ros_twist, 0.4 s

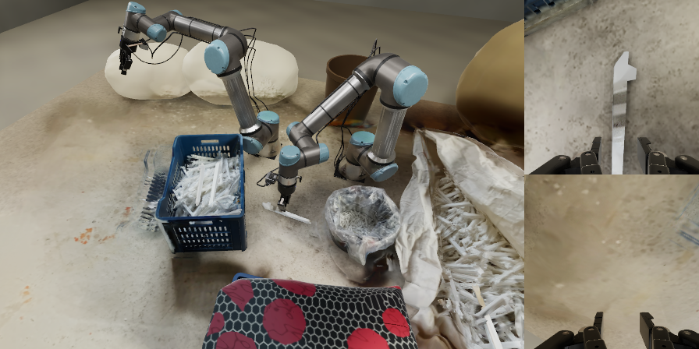R 122 -984 392, 31 -38 -87, 65 76 -10, 42. L 401 -11 66, 0 0 -100, -100 4 0, 42. Camera 1148 168 1066, -64 -25 -72, -36 93 0

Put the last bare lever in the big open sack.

right_twist: {linear: {x: 0.000, y: 0.000, z: 0.000}, angular: {x: 0.00, y: 0.00, z: 0.00}}
right_gripper: {position: 0.042}
left_twist: {linear: {x: 0.003, y: 0.001, z: -0.014}, angular: {x: 0.00, y: 0.00, z: 0.01}}
left_gripper: {position: 0.042}
